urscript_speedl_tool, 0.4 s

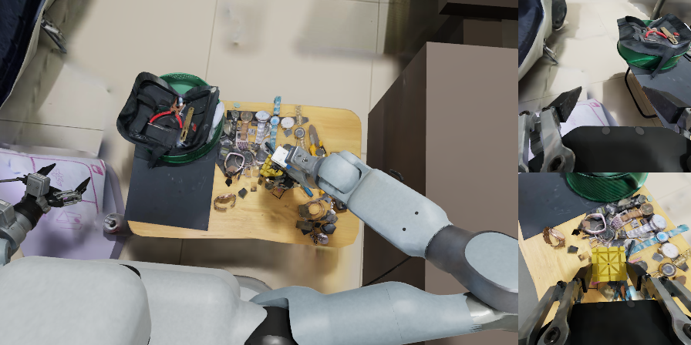R 44 1056 215, -43 87 23, 47 0 88, 58. L -492 1012 199, 29 61 74, 93 -1 -36, 101. Camera 1120, 0 98 19, 100 0 0

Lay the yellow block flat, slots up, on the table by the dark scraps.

speedl(in_tool([0.018, -0.146, 0.026, 0.49, 0.01, -0.90]), a=5) # right
rq_move(142) # right
speedl(in_tool([0.000, 0.000, 0.000, 0.00, 0.00, 0.00]), a=5) # left
rq_move(0) # left
